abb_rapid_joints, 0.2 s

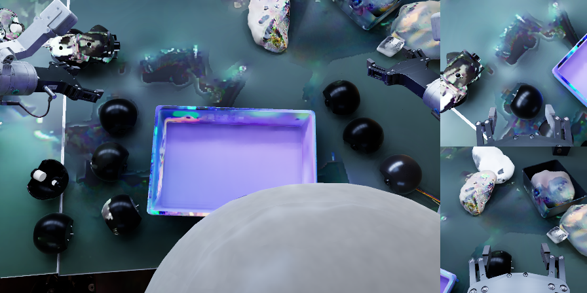R joints -4 14 23 -117 -15 54 53, 469 -315 200, 78 23 -58, 30 -95 2, 71. L joints -23 47 10 -92 7 52 -78, 463 299 176, 32 -43 -84, -73 -68 7, 71. Camera 110 44 899, 27 -1 -96, -5 -100 0
T_ROB_R: MoveAbsJ [-3.9,14.0,23.5,-116.7,-15.5,54.2,53.2], vmax, fine, tool0;
T_ROB_R: g_MoveTo 70.6;
T_ROB_L: MoveAbsJ [-22.7,46.6,10.0,-91.8,7.2,52.3,-77.9], vmax, fine, tool0;
T_ROB_L: g_MoveTo 70.6;

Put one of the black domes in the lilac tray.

T_ROB_L: MoveAbsJ [-35.8,51.2,27.1,-85.8,2.6,49.0,-79.7], vmax, fine, tool0;
